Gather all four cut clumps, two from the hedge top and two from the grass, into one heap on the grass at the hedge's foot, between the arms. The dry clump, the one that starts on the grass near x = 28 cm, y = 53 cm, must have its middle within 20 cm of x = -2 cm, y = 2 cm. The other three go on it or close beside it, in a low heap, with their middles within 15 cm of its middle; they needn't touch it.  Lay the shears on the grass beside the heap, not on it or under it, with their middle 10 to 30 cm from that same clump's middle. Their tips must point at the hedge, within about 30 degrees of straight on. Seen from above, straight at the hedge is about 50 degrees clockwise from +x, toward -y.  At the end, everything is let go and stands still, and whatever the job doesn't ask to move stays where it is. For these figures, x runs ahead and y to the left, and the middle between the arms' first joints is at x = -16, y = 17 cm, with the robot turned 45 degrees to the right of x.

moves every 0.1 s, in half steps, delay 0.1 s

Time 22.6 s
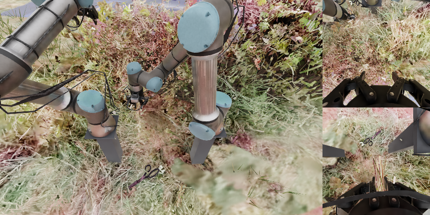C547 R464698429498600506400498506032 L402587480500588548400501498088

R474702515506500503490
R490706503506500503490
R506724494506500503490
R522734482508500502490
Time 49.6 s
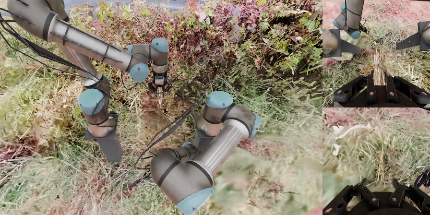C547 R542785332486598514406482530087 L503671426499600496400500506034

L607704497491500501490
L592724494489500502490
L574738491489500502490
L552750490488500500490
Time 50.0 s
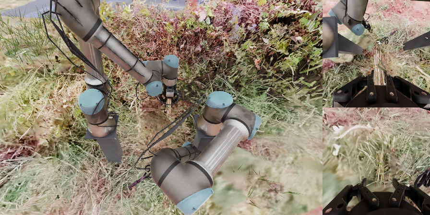C547 R542785332486598514406482530087 L515692426499600493400499506034

L530758487488500500490
L505760485488500500490
L482758481488500500490
L457752479489500502490
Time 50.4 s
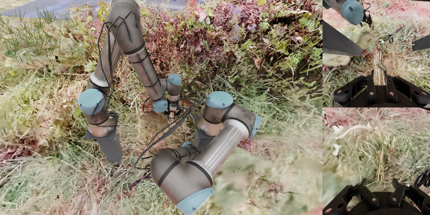C547 R542785332486598514406482530087 L520723424499599488400499506034

L437740477491500501490
L422724474491500501490
L410704474491500501490
L403682474491500501490
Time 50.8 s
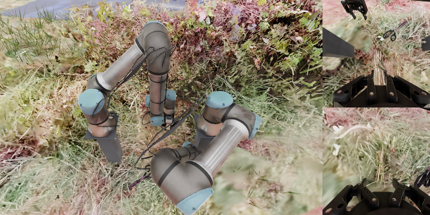C547 R542785332486598514406482530087 L514752421498599484400499506034

L401660475493500500490
L405636477493498500490
L413610479
L427586483
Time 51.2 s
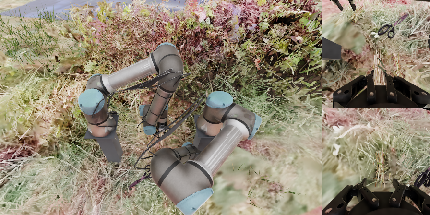C547 R542785332486598514406482530087 L501774418498598480400499506034

L446560488
L465538493
L479522496
L490512499
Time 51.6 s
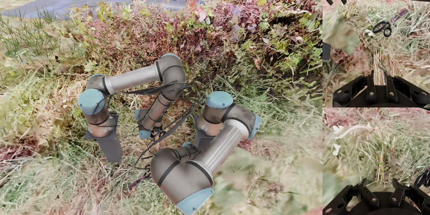C547 R542785332486598514406482530087 L495780417498598480400499505034

L495506499
hold
hold
hold
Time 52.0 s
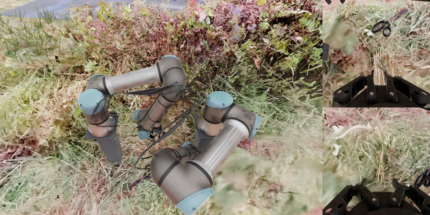C547 R542785332486598514406482530087 L494781416498598479400500505034

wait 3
L502508503
L501518506
L501526506
L500532504
L500536500
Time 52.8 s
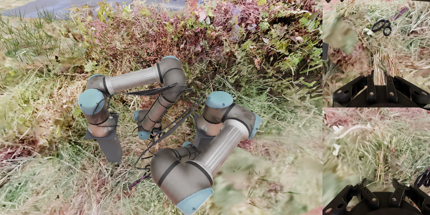C547 R542785332486598514406482530087 L494783417499598479400500505034

L500538496
L500530496500502500516
L500520496500502500516
L499512498500500500516
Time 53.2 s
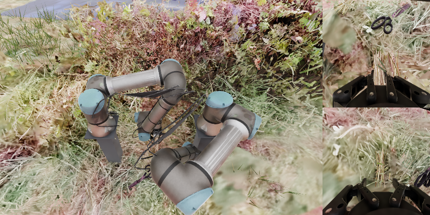C547 R542785332486598514406482530087 L494787417498598479400500505034

L499506498500500500516
L500502500500500500516
L500498500
L500474500
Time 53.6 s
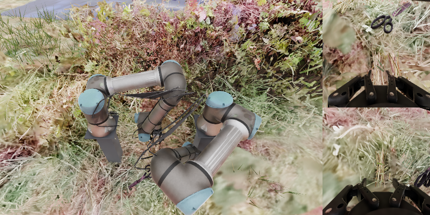C547 R542785332486598514406482530087 L494788416498598479400500506049

L500452500
L499408503
L500374507
L496344514504500500506
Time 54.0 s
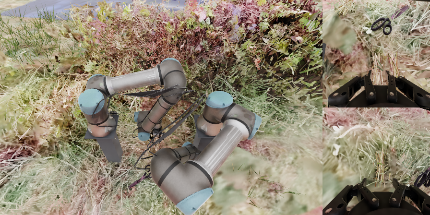C547 R542785332486598514406482530087 L494782416498598479400499506049

L496324521507500500506
L495360519507500500511
L492356521509500499511
L491350524509500499508
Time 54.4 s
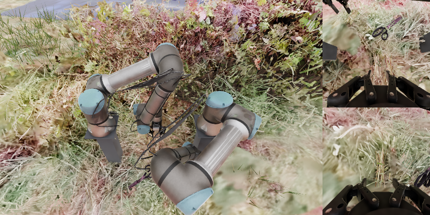C547 R542785332486598514406482530087 L494765418498598481400499506053

L490334527511500498509
L490320527511500498507
L490358522508500498508
L490354522509500499508
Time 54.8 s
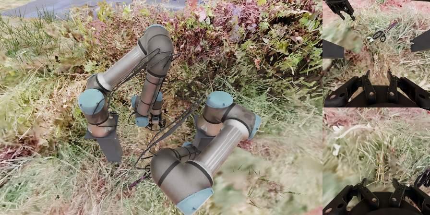C547 R542785332486598514406482530087 L493746421499599485400499506061

L488350523509500499507
L488334528509500499508
L488320530509500499506
L489360525509500499507
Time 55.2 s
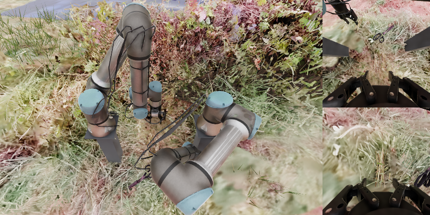C547 R542785332486598514406482530087 L493726424499599489400500506068

L487356529509500499508
L486352531509500499506
L484338540509500499507
L485324546508500498506
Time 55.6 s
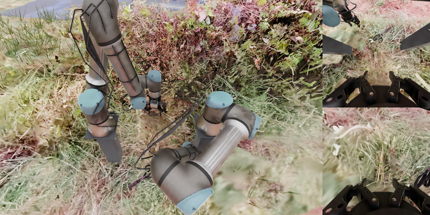C547 R542785332486598514406482530087 L491710427499600492400499506074

L487362538506500499506
L485358541506500499506
L484354547
L482342557506500499505
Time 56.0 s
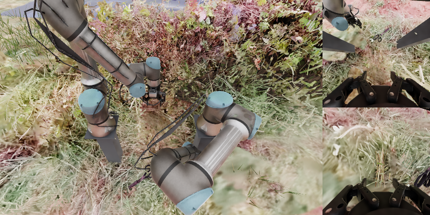C547 R542785332486598514406482530087 L490692432499600495400500506080

L480330565
L484366551
L482364557504500500500
L481360562
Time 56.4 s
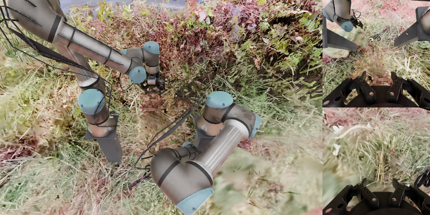C547 R542785332486598514406482530087 L489674439500600497400500506083

L480348572504500500500
L476336581
L480372565
L479370571
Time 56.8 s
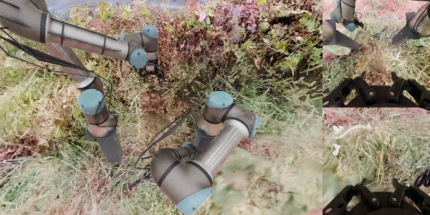C547 R542785332486598514406482530087 L487654448500600499400500506084

L477368576
L476358586503500501500
L474348597
L479382578
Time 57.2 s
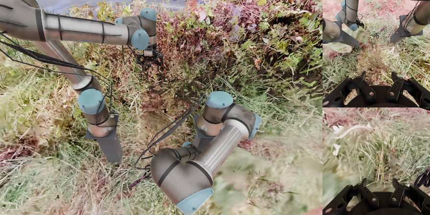C547 R542785332486598514406482530087 L485641456500600499400500506084

L476380581
L476378586
L474366597
L473354604
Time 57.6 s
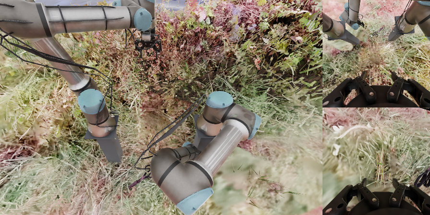C547 R542785332486598514406482530087 L483626466500600500400500506084

L477386583
L475382584
L475380587
L474370594
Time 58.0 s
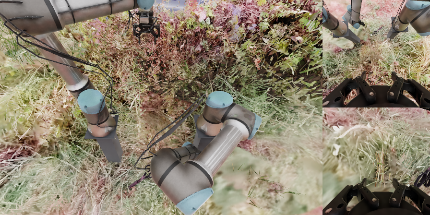C547 R542785332486598514406482530087 L480610477500600500400500506084

L473362600
L475374591
L478388580
L482422557
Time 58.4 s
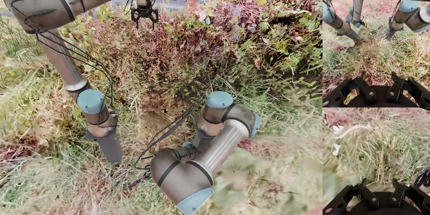C547 R542785332486598514406482530087 L478595489500600500400500506084

L486450536
L491472519
L493486509
L495494503
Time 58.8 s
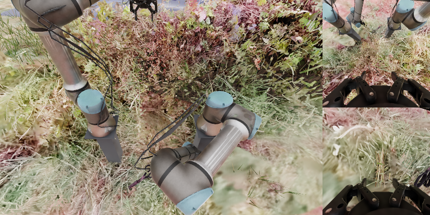C547 R542785332486598514406482530087 L477587494500600500400500506084

hold
L498504497
L500506496
L501506495
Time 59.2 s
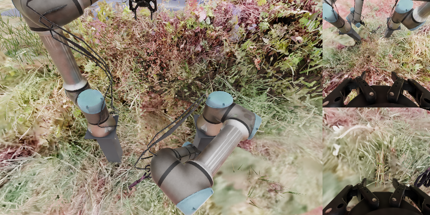C547 R542785332486598514406482530087 L476586495499600500400499506084

L502504496
L502502496
hold
hold
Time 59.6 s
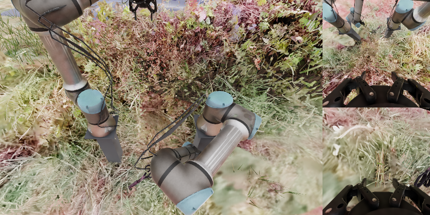C547 R542785332486598514406482530087 L476587494499600500400499506084

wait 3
L503498524500494500500
L505502583500480500500
L501512660500462500500
L493530727500446500500
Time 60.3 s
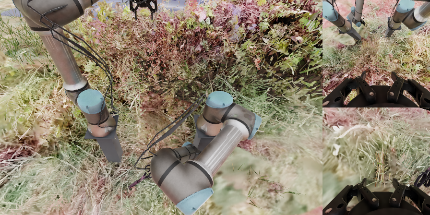C547 R542785332486598514406482530087 L477587498500600500400500503084

L478544757500440500500
L476542707500452500500
L472540670500462500500
L480530607500476500500
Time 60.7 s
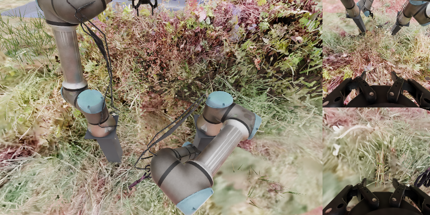C547 R542785332486598514406482530087 L475591527500600500402500480084

L485520565500486500500
L491512536500492500500
L495508519
L497504511
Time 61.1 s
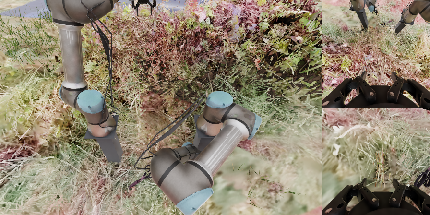C547 R542785332486598514406482530087 L473593534500600500403500474084

L499504505
L499502503
hold
hold
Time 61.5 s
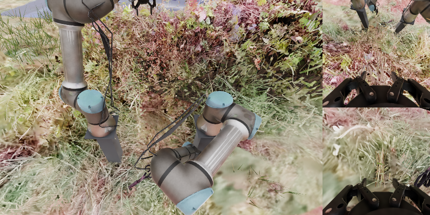C547 R542785332486598515406482530087 L473593535500600500404500473084

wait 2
R493504492502502499500 L496502500
R489506486503506501500 L489506502500496500500
R482508478504508500500 L486510504
R478508474505508501500 L481512504
R476508470507508500500 L481514504500494500500
R476508470507508500500 L480514502
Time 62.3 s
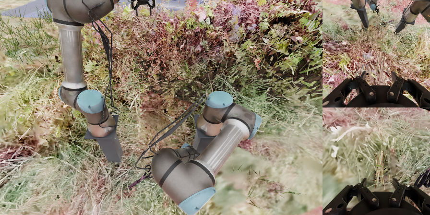C547 R540786329486598517407481533087 L472595536499600500404499472084

R476508470507510500500 L485518502500496500492
R474510471506510499500 L488520500500496500492
R478516478504508500492 L493520500500498500488
R479524484504506500492 L495520499500498500488
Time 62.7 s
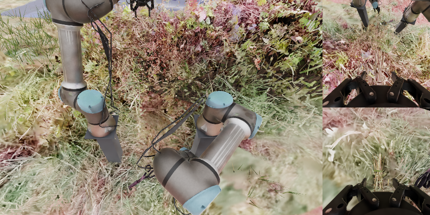C547 R537787327487597520408481535087 L470597536499600500405499470083

R483530491503504501485 L497518499502500499489
R487534498503502501485 L499516498502500499494
R493532504500502500486 L499512498
R496530505500500500491 L499510498
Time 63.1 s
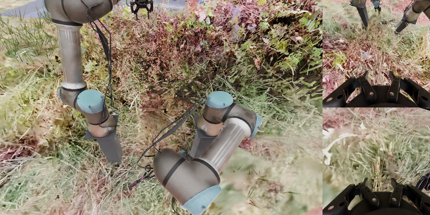C547 R535790325488597522409480537077 L470600536500600500405500470072

R496526505500500500494 L498508497
R498522504 L498508497
R498520504 L498508497
R498518504 L499508498
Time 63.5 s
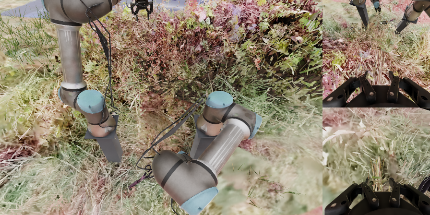C547 R535793326488597522409480537069 L470601536500600500405500470070

R498514504500500500460 L499506498500500500460
R499510503500500500460 L499504498500500500460
R499506503500500500460 L499502498500500500460
R498504501
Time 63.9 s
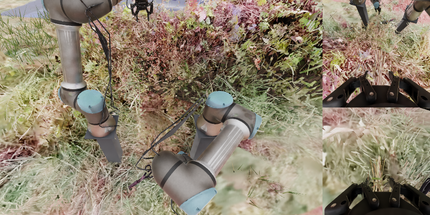C547 R535795326488597522409480537061 L470602536500600500405500470063

R498502501500500500460 L499500498500500500460
R500502500500500500460 L499500498500500500460
R500500500500500500465 L499500498500500500467
R500500500500500500465 L499498498500500500468
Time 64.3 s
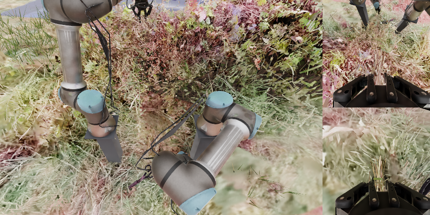C547 R535795326488597522409480537034 L470602536500600500405500470033

R501488497497500499466 L499476494500500500468
R502474496496500498490 L499452491
R504452491490500494490 L503426461500510500490
R505432485486500492490 L507404433500518500490
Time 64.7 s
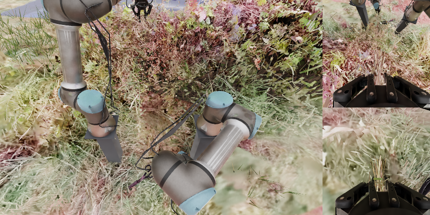C547 R535794326488597521409481537034 L469600535500600500405500470033

R508416482482500490490 L511394396500528500490
R509404481480500489490 L514390371500534500490
R509398481480500489490 L515390352500538500490
R507420484483500491490 L511418382500530500490
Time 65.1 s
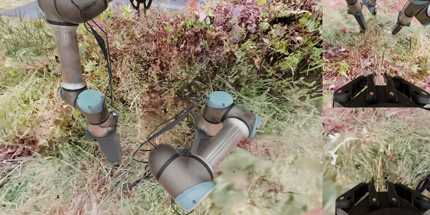C547 R536785324492599514408487538034 L470588525499600500402499479033

R507418484483500491490 L511422377500530500490
R509418483483500491490 L511422377500530500490
R509412483482500490490 L512416367500534500490
R509416483483500491490 L510420376500532500490
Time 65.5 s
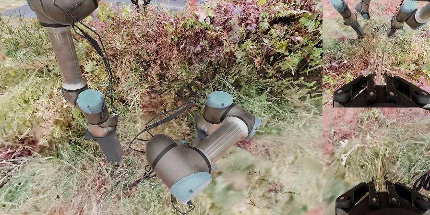C547 R536775322496600507408493539034 L472578509499600500400499492033

R507424484486500492490 L510428387500528500490
R505446488490500494490 L506448420500520500490
R503464494494500497490 L504466449500512500490
R502480496 L503480473500508500490
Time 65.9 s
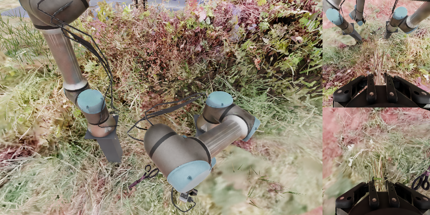C547 R537767321499600501408499539034 L473569496499600500400499504033

R502488499 L502490487
R502494499 L503494494
R501496497 L502496496
L502496499
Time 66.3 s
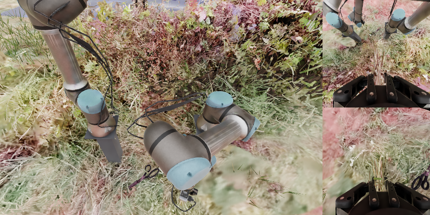C547 R537765320500600500408500539034 L473568493499600500400499506033

hold
hold
hold
hold
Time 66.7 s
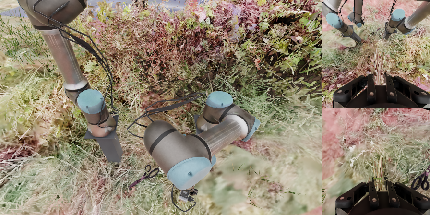C547 R537765320500600500408500539034 L473567493499600500400499507033

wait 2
L503506498
L515518486
L531538470
L550562447
L564584423
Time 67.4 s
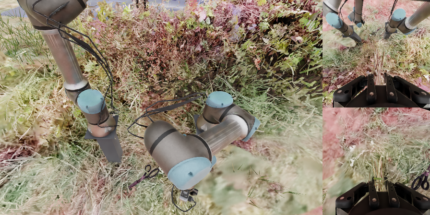C547 R537765320500600500408500539034 L475570491499600500400499506033

L574612398
L579636374
L576660353
L568682337
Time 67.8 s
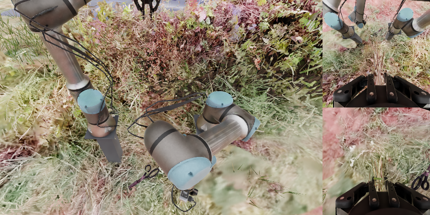C547 R537765320500600500408500539034 L484582481499600500400499506033

L548646369
L534658361
L520670353
L506690341
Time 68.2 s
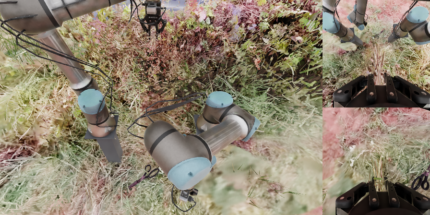C547 R537765320500600500408500539034 L491601463499600500400499506033

L491706336
L488662373
L475662380
L466658388
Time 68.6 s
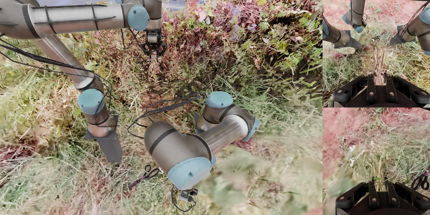C547 R537765320500600500408500539034 L491623445499600500400499506033

L458658393
L454650402
L455630420
L463598441
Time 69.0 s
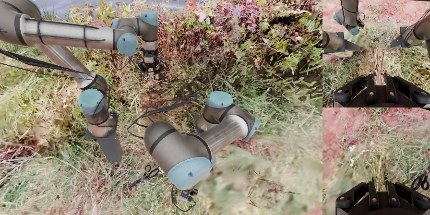C547 R537765320500600500408500539034 L487642432499600500400499506033

L475564461
L485538479
L491520489
L497510495
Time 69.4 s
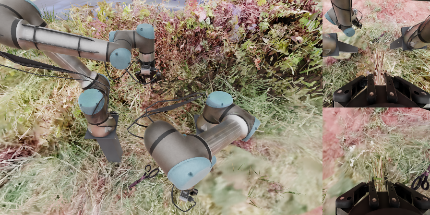C547 R537765320500600500408500539034 L483651427499600500400499506033

L498506497
hold
hold
hold
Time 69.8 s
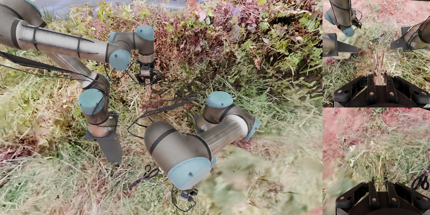C547 R537765320500600500408500539034 L483652426499600500400499506033

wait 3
L503500501
L515506503
L533518501
L558532503502500499490
L580550502
L603568502
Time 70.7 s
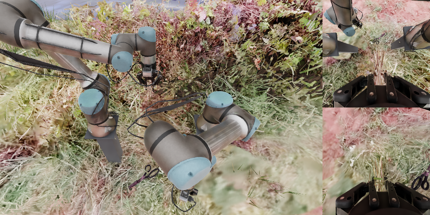C547 R537765320500600500408500539034 L486654426499600500400499506033

L618590500503500498490
L633612498
L640634494504500500490
L644658492506500499490
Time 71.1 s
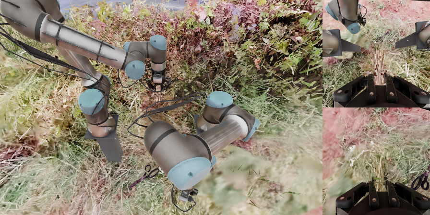C547 R537765320500600500408500539034 L500664426500600501400500506033

L641682487
L631704483
L620724478506500499490
L601740475
